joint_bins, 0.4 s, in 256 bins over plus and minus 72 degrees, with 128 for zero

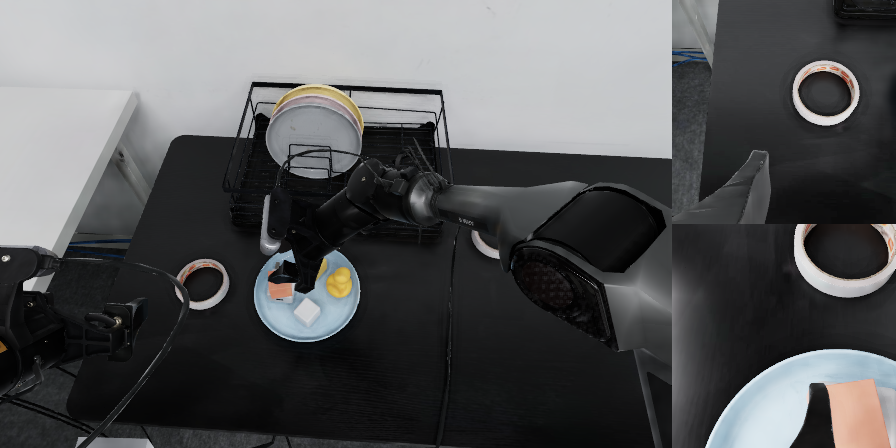R joints 42 133 -91 55 39 -92, 311 128 110, -6 66 -75, 100 6 -3, 49. L joints 5 29 -24 -5 49 6, 169 295 259, 64 -2 -77, -3 -100 0, 98. Camera 12 26 671, 56 2 -83, 4 -100 0

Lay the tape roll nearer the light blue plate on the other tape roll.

146 138 108 80 112 211 108 128 128 128 128 128 128 254
